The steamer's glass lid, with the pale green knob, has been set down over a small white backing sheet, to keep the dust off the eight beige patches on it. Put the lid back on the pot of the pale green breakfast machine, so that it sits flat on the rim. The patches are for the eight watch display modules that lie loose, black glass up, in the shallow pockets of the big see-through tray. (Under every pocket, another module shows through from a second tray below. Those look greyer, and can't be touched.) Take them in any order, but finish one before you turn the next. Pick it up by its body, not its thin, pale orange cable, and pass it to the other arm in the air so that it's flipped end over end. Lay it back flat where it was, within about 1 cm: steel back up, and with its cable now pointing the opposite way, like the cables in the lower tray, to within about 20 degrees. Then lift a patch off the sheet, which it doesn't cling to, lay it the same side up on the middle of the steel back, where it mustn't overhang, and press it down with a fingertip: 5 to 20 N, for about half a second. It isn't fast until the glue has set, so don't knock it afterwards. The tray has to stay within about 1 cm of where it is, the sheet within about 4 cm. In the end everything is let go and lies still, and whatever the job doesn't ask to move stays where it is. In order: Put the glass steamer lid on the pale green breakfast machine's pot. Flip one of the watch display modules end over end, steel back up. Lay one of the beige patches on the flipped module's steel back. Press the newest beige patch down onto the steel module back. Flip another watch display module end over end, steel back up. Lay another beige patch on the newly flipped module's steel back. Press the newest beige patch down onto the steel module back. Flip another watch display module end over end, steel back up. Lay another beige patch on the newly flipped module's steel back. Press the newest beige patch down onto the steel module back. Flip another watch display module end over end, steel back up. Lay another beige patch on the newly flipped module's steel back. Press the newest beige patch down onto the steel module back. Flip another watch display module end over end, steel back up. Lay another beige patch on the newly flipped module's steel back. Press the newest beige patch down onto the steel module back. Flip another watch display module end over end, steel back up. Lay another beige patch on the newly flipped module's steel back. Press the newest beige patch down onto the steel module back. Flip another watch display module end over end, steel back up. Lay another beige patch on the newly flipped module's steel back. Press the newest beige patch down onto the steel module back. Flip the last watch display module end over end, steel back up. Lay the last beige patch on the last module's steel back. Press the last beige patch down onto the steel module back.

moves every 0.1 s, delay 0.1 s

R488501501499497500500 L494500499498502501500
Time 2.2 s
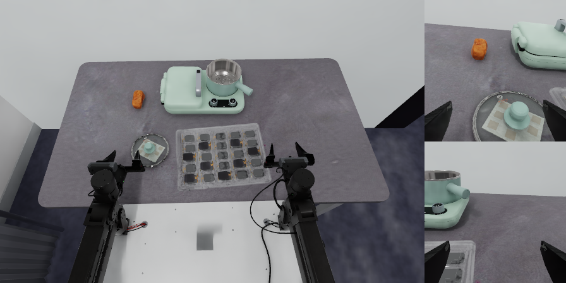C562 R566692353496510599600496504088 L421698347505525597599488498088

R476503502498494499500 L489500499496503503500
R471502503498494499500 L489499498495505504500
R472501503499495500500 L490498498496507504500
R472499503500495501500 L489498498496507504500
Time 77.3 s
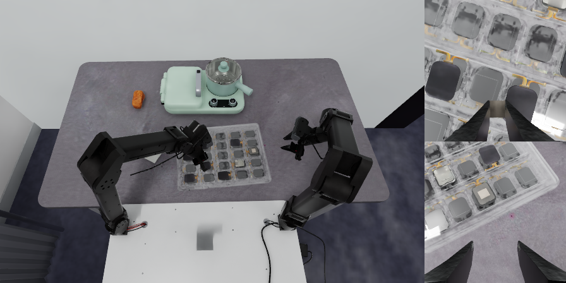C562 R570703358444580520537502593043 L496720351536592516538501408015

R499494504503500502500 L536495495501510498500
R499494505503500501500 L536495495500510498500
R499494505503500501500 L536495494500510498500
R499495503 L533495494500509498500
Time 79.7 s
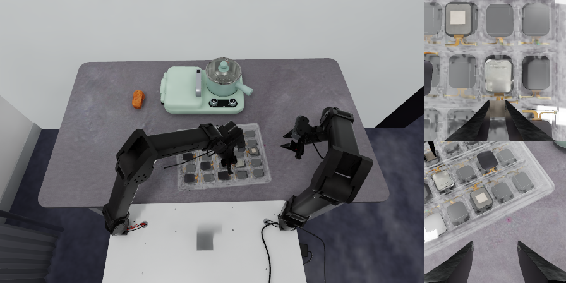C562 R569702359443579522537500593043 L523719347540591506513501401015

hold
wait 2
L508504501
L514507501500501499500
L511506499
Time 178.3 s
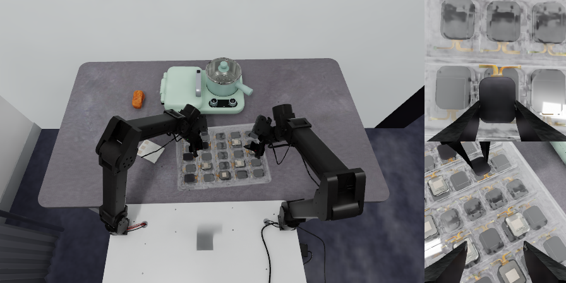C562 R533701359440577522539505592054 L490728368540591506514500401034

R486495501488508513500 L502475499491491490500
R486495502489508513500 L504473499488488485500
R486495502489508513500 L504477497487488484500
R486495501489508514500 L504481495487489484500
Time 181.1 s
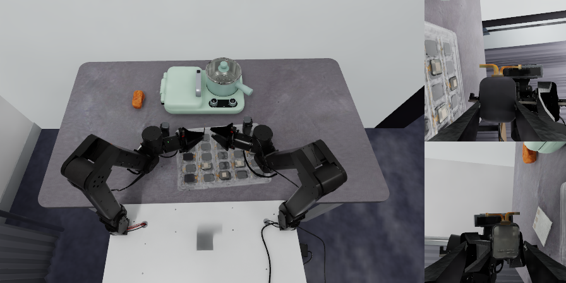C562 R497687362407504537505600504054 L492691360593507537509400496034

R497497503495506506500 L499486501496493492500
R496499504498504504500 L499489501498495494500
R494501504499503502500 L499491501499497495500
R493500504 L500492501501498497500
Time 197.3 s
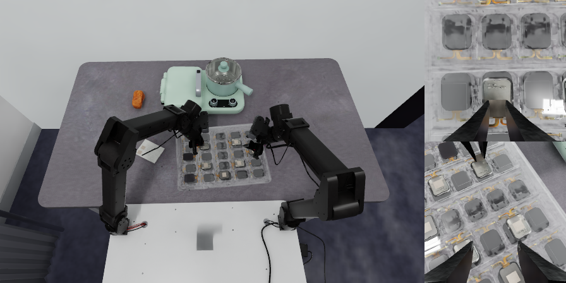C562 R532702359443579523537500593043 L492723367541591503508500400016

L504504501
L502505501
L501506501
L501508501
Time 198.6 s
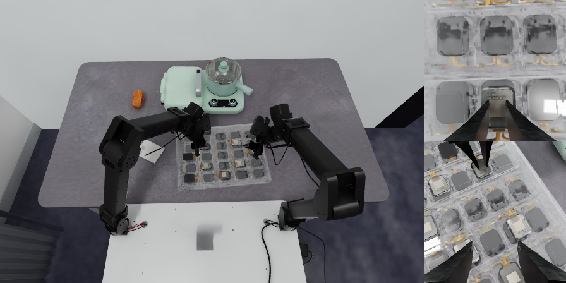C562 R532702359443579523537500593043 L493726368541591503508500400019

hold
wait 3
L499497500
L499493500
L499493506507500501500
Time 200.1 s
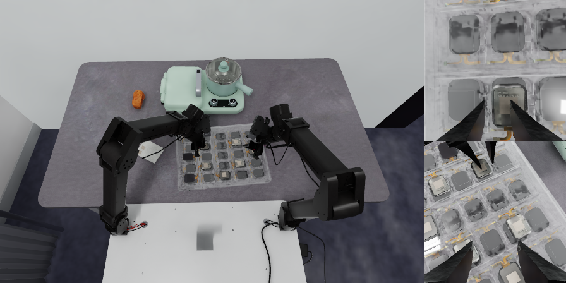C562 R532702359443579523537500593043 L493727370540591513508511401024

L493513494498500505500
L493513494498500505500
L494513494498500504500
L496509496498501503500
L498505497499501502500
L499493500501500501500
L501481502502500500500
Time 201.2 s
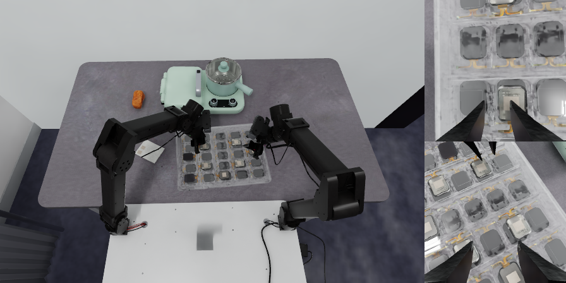C562 R532702359443579523537500593043 L492719370541590514508512401024

L485500474498499501500
L486499475498499500500
L488497476
L488498476499499499500
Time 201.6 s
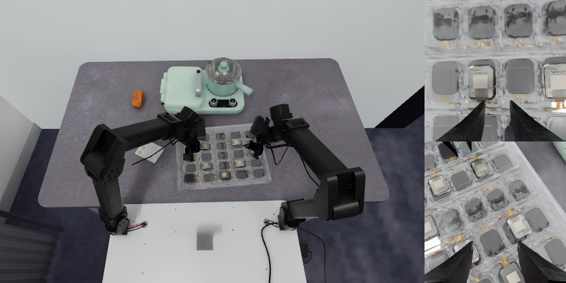C562 R532702359443579523537500593043 L486719359539591511509508401024

L488499475498499498500
L488498475
L489498474498499498500
L489498475
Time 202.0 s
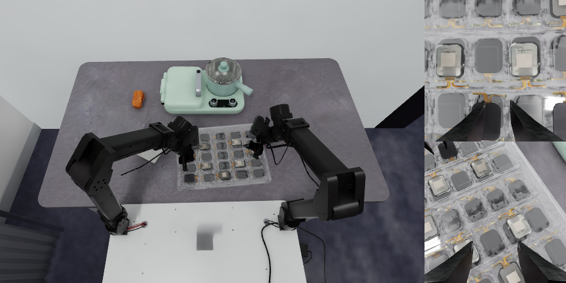C562 R532702359443579523537500593043 L481720349539591509510505401024

L488498475498499499500
L488498474
L489498476498499498500
L491499480
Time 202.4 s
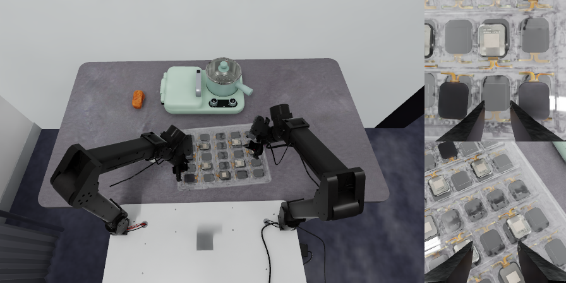C562 R532702359443579523537500593043 L475721339539592507512503401024

L494498484499500498500
L498497491
L498497492499500499500
L497497492
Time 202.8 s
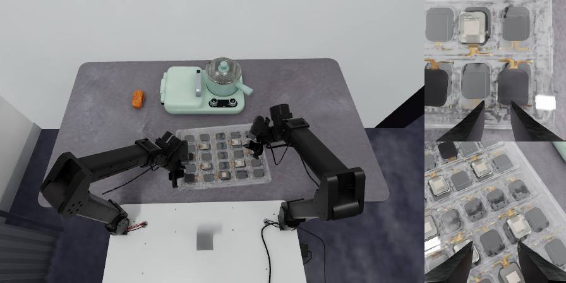C562 R532702359443579523537500593043 L473721335540591507512502401024

L497498490
L497498491
L497498492
L497498493499500499500
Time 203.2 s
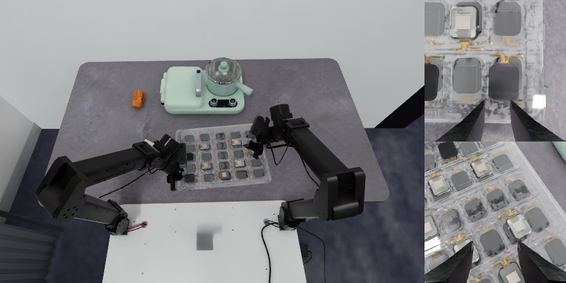C562 R532702359443579523537500593043 L472721332540591506512501401024

L497499492
L498498494
L500498497
L501498498
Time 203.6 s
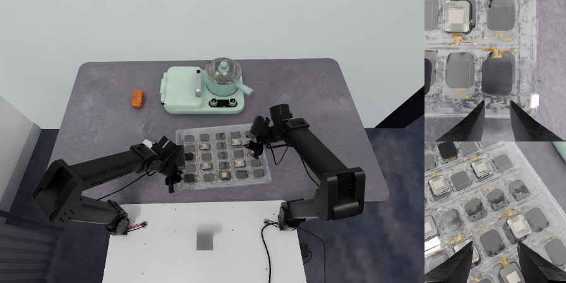C562 R532702359443579523537500593043 L471721330540591505513500401024

L501498499
L501497499
L502497499
L501498499
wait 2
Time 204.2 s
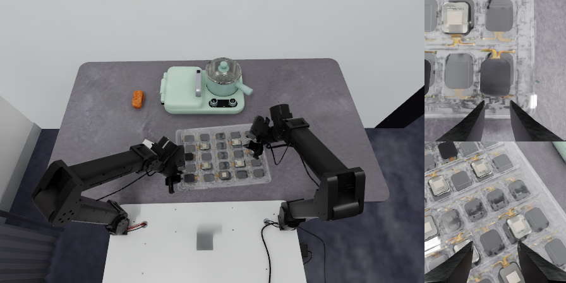C562 R532702359443579523537500593043 L471720330541591505512500401024

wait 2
L507504503500501500518
L513507505500502500518
L513507506501502499511
L509507506
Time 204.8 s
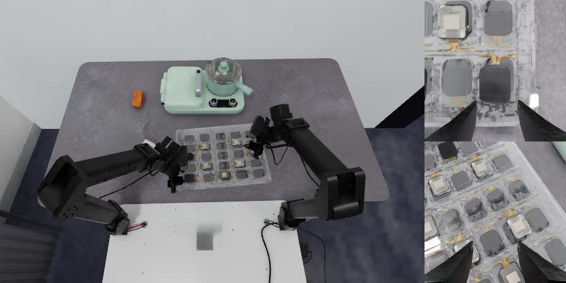C562 R532702359443579523537500593043 L474722330540591504511499401040

L507508504
L505508503
L503507502
L502506500
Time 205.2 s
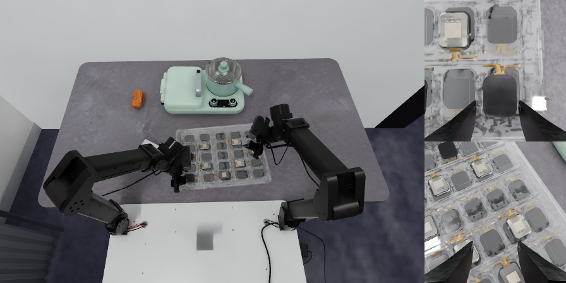C562 R532702359443579523537500593043 L476725331541591504510500401041

L501505497
L500507498
L500508500
L500506501
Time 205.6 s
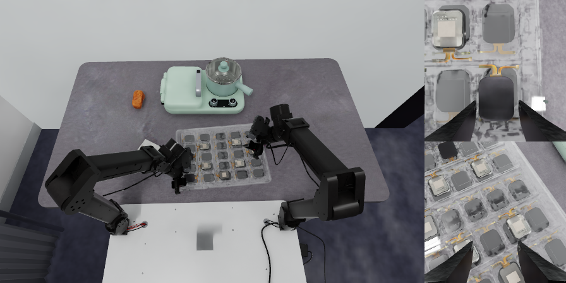C562 R532702359443579523537500593043 L476727330541591504510500400041

L500503501
L499502501
L499502501
L499502501
L499501501
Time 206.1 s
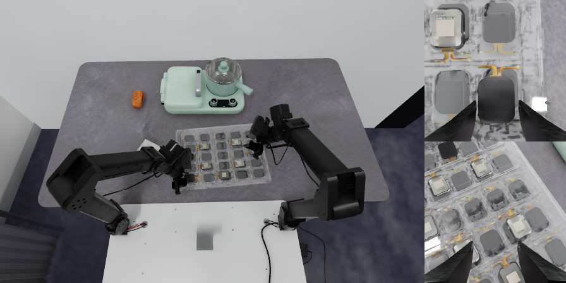C562 R532702359443579523537500593043 L476727331542591504510500400041

hold
hold
hold
hold
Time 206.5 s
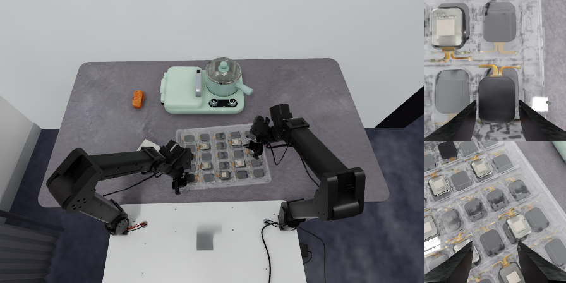C562 R532702359443579523537500593043 L476728331541591504510500401041

hold
R500500500500500500512 L500500501500501501486
R500500500500500500512 L500501501500500501486
R500500500500500500507 L499501500500500501491
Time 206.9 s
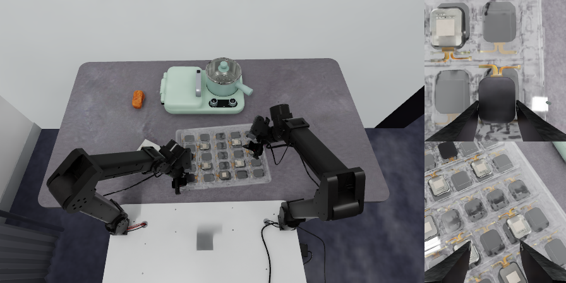C562 R532702359443579523537500593053 L476728331541591504510500400034

L499500500500500500494
L499500500500500500494
L499501500500500500494
R495498500496503505500 L500497500500500500504
R490496501492506510500 L501493500
R487495501490508513500 L502484501495496495500
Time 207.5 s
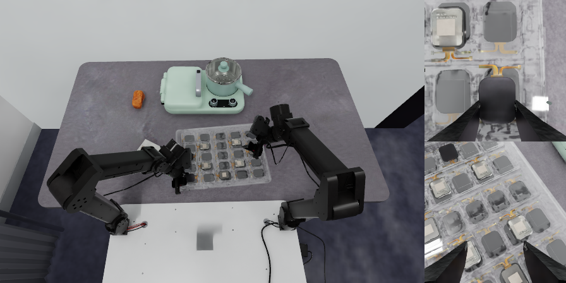C562 R531701358440577521539506592054 L476727331540591504510500401034

R486495502489508513500 L505475502490491489500
R486495502489508513500 L508475504487489486500
R487496502489508513500 L510480505486489485500
R486495502489508514500 L510483507486488485500
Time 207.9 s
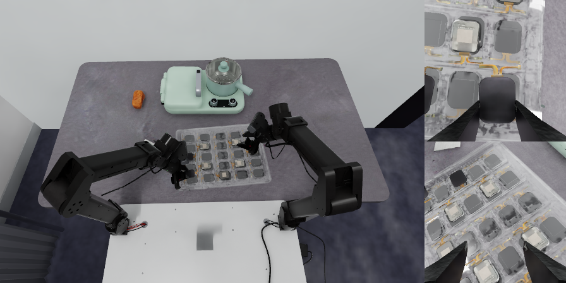C562 R526699359430569518546525585054 L477720333552586500522487403034

R487496502489508514500 L510483508486488484500
R487497501489508513500 L512481510486488483500
R487497502489508513500 L512481510486488483500
R486497501488508513500 L512481511487488484500
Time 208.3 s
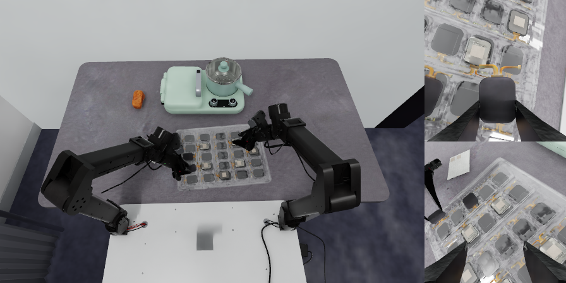C562 R522697359422560517548541577054 L479716336565576497533469411034

R486496501489507513500 L511481511487489484500
R486496502489507513500 L511481511487489484500
R486496502489508513500 L510481510487488484500
R486496502489508513500 L510481510487488484500
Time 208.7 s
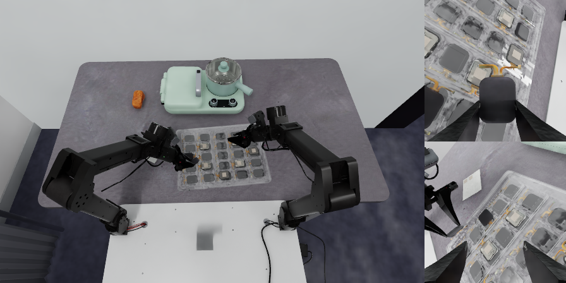C562 R516695360414548517547562563054 L482710341579561499540448425034

R487494503489508513500 L510481511487488484500
R487493503490508513500 L510480512487488483500
R487494503490508513500 L509481511487488484500
R486494503490508514500 L508481512487489484500
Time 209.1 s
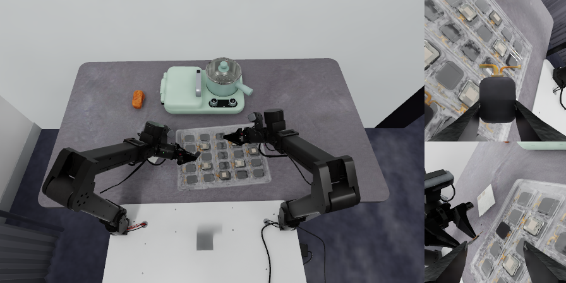C562 R512694360410538519542576550054 L484706345587548504541432439034

R487493504490508514500 L508480512487489484500
R487493504490508513500 L508480512488488484500
R487493504490508513500 L508480512488488484500
R488494505490509513500 L508480513488488484500
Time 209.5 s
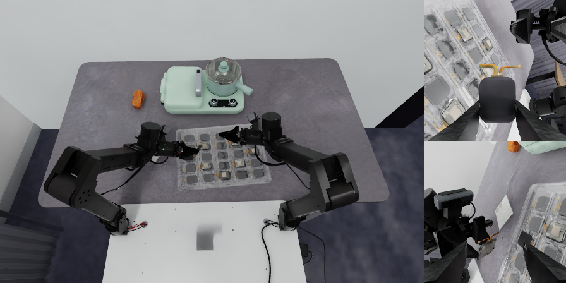C562 R507691360406524523531589533054 L487700350594531514534415460034

R488494505490510513500 L508480513488488485500
R488493505490510513500 L508480513488488485500
R489493506490510513500 L507480513488488485500
R489494506490510513500 L507480513488488484500
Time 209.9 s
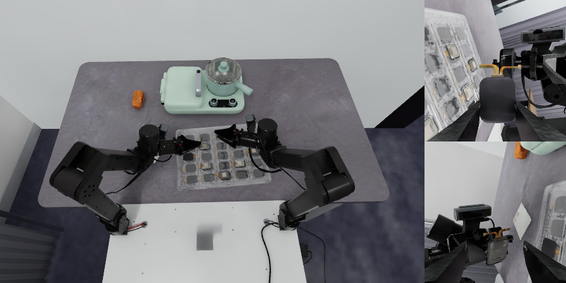C562 R502690361406513530519597517054 L489695354595518525523405479034

R489493505490510513500 L506480512489487484500
R491494504491509512500 L505482511490489486500
R493494504493508511500 L504484510491490488500
R495496504494507509500 L504487508493492491500
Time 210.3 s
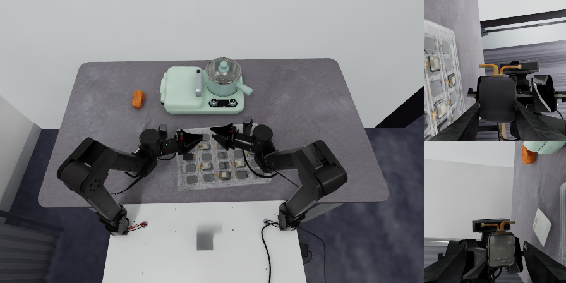C562 R498688361407505536507600505054 L491690358593507536510401494034

R496497503496505507500 L503489506495494492500
R495498503498504504500 L502492504497496494500
R493500503499503502500 L501493502499498496500
R492500503 L501495500
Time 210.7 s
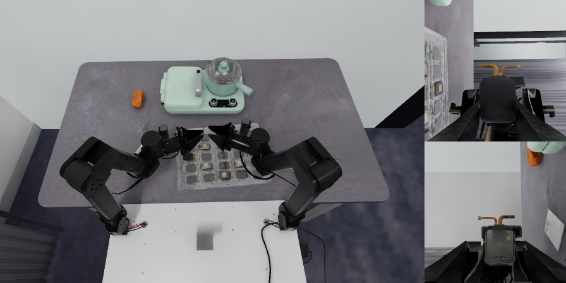C562 R495687362408501540500600499054 L492688360590502543502400501034

R493500504 L501497500
R495500504 L501496499
R495500504 L501496499
R494500503 L501497499
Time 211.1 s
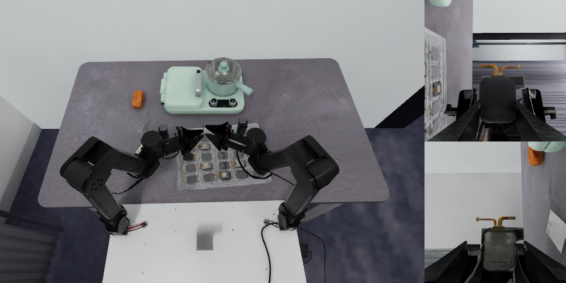C562 R492686363409500540500600499054 L492688360590502543502400502034

R494501503 L501497500
R497502502 L500498500
R500502502
R501503502
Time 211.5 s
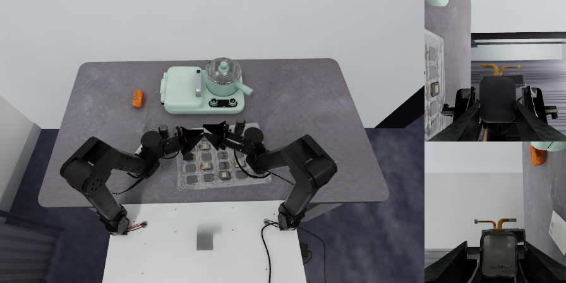C562 R491686363409500540499600499054 L492687360590501543501400500034

R501502502
R501502502
hold
hold
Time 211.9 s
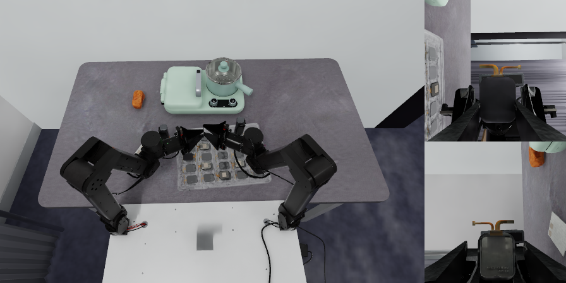C562 R491687364409500542500600499054 L492687360590501543501400500034

hold
hold
hold
hold
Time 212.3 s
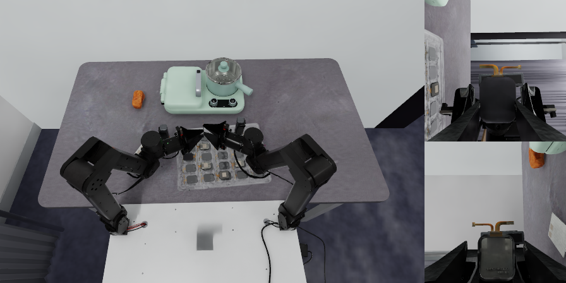C562 R491687364409500542499600499054 L492687360590501543501400500034

R500500499500500500473
R500500499500500500472
R500500500500500500484
R500499500500500500494
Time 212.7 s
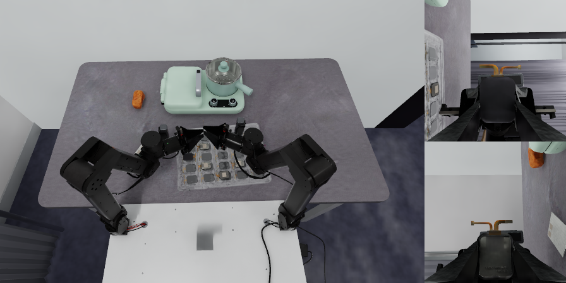C562 R491687363409500542500600499033 L492687360590501543501400500034

R500499500500500500494
R500500500500500500494
R500500500500500500504
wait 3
L500500500499500500514
L500500500499500500512
L500500500500500500508
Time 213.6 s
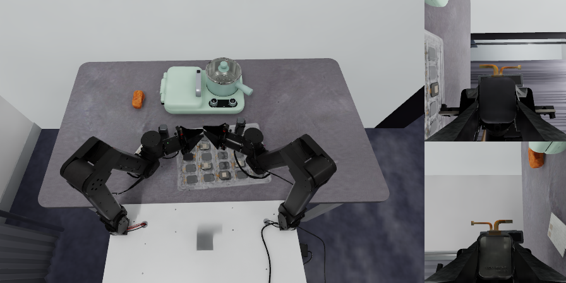C562 R491687364409500542500600499033 L492687360590501543501400501040

hold
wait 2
L489501496
L478502493500500501500
R499504496505495495500 L473506494502502507500
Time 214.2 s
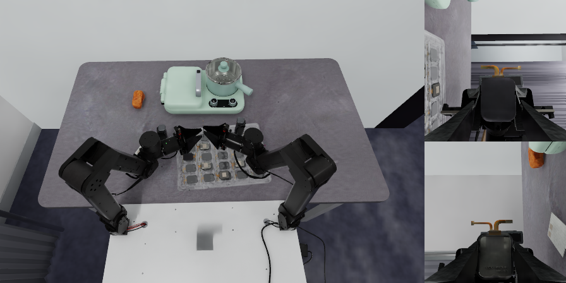C562 R491687364409500542500600499033 L489687360590501544501400501044

R497509491510490491500 L474510496504504513500
R497511488513487488500 L474517497504506518500
R497512488514486487500 L475521497504507521500
R497512489514486487500 L475521497505507521500
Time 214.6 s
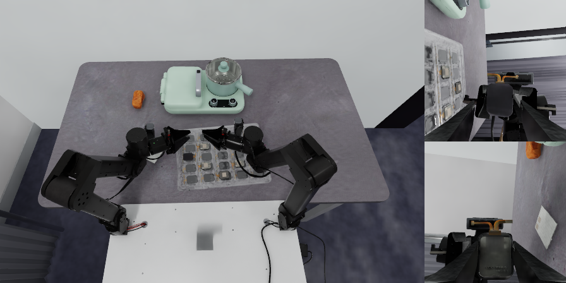C562 R490690360405506532510599511033 L478690360590514542517401497044

R497512488514486488500 L474521497505507521500
R497513488514486488500 L474521497505507521500
R498513488514486488500 L474520497505507521500
R498512488515486487500 L474520497505507521500
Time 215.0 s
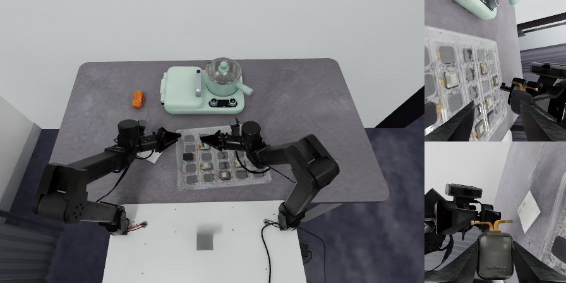C562 R489695355403518515522592532033 L467697360585538537544411489044

R498512488515486487500 L474519497505507521500
R498513488514486488500 L473519498505507521500
R498514487513486488500 L472519499506507521500
R498513486514485488500 L472519498505506521500
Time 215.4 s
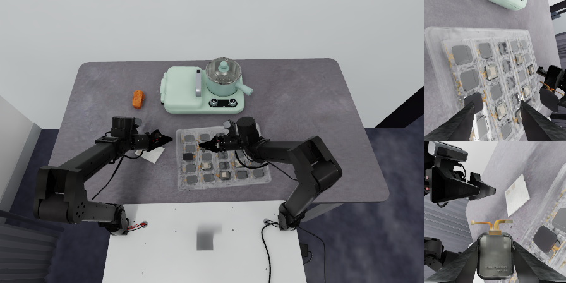C562 R489700351405532503529581552033 L456703360576556533564426480044

R498512486514485488500 L472518499505506521500
R498512487514486488500 L472518499505506521500
R498513488514486488500 L472518500505507520500
R499513489514486487500 L472517500505507520500
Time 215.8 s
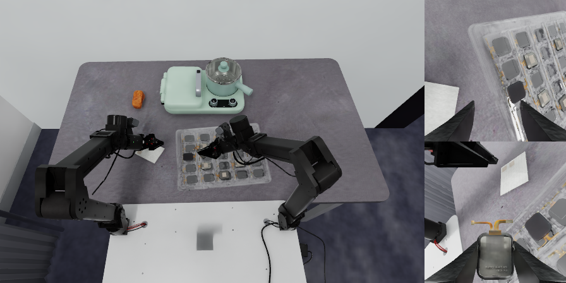C562 R488704347410544494528567568033 L447709360563571532578443473044

R499514489513486487500 L471516500505506520500
R500515488513487487500 L471516500505506521500
R499515488513487487500 L471516501505506521500
R499514489513486488500 L472516501505506520500
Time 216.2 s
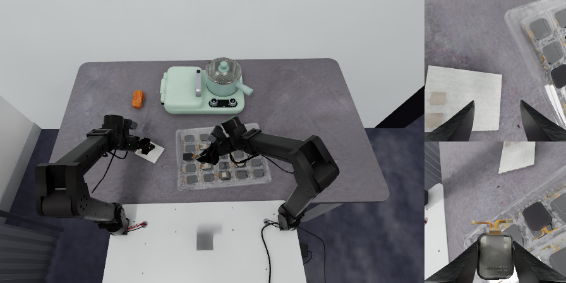C562 R487709342421561488524547585033 L435715360543584533588470463044

R499514490513486488500 L471516501505506520500
R500514489513487487500 L471516501505506520500
R500512490512488488500 L473515501505505519500
R500508494508492492500 L483510501503504513500
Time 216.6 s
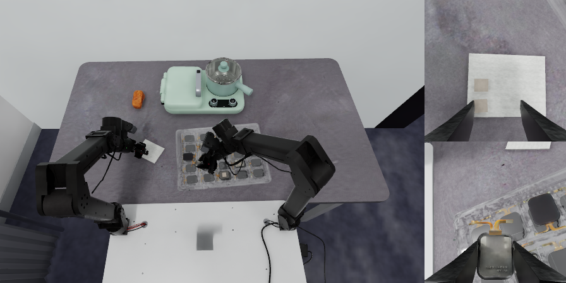C562 R487714338433574487514529595033 L424721360523590536590495456044

R500509494508491492500 L492505501501502506500
R499511492510489490500 L498501500
R499512490511488489500
R500510492509490490500
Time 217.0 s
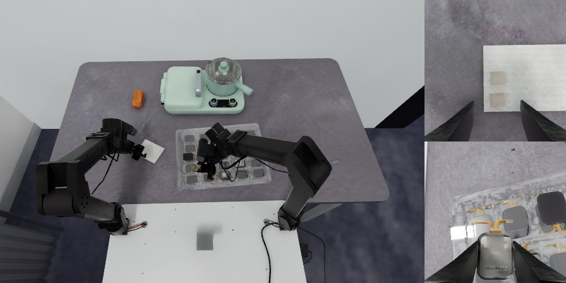C562 R486717335444582490503515599033 L422722360518591537589501454044

R500508494508492491500
R500505497504495495500
R500505497503496495500
R500505496504495494500
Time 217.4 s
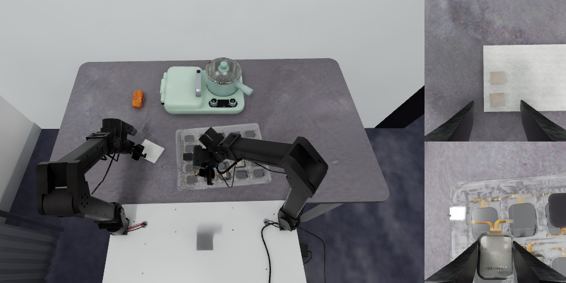C562 R487720334451587493496506600033 L422722360518591537589501454044

R499506494506494494500
R500507494506494494500
R500505497503496496500
R501503499
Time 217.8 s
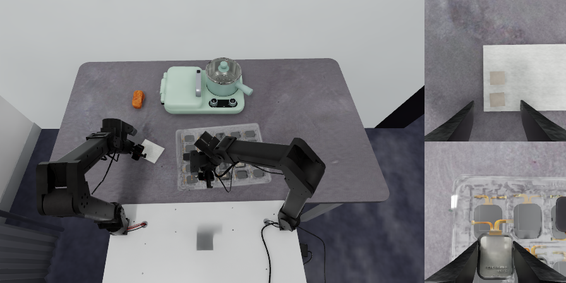C562 R486721332457590496488499599033 L422722360519591537589500454044

hold
hold
hold
R490504499 L504505507500499500484
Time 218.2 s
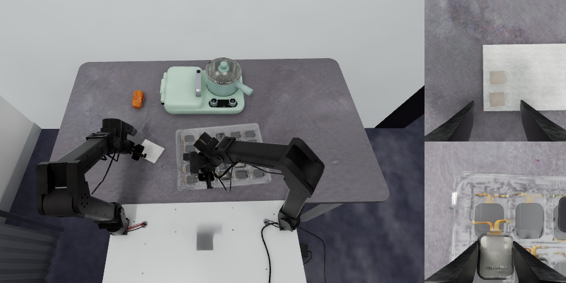C562 R486722332458591496487499599033 L422722360519591537589500454044

R483507498 L507509512500499500484
R485505498 L506506513501499500490
R486504499 L503504513
R487505500 L503505511
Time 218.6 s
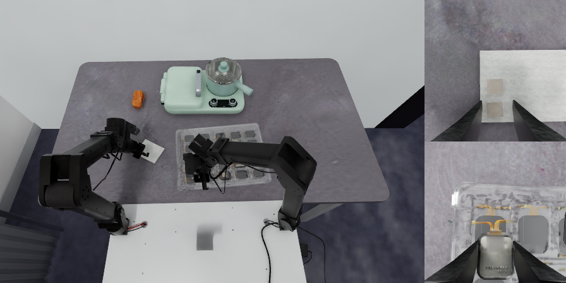C562 R481724332458591495487499599033 L424725363519591536589499455029

R488506499 L503506510
R490505500 L503504509501498500500
R492502500 L502501508
R495504500 L501502506
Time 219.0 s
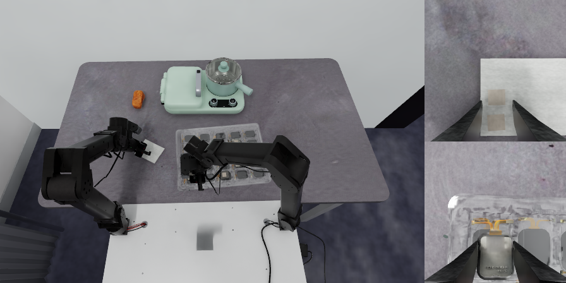C562 R478726331458591495487500599033 L425727365519592536590499456029

R496506500 L501504505
R497508500 L501506504
R497508500 L501507503
R498506499 L500505502
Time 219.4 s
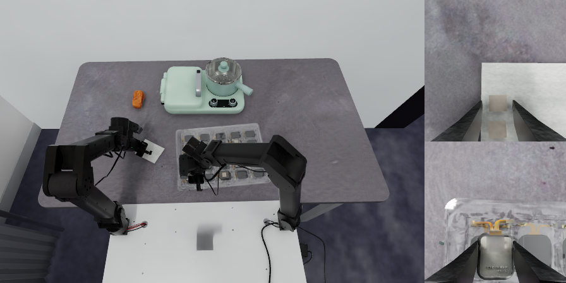C562 R477728331458591495487499599033 L425729366519591536590499456029

R500503499 L500502502
R500502499
R500502499
R500502499
R500502499
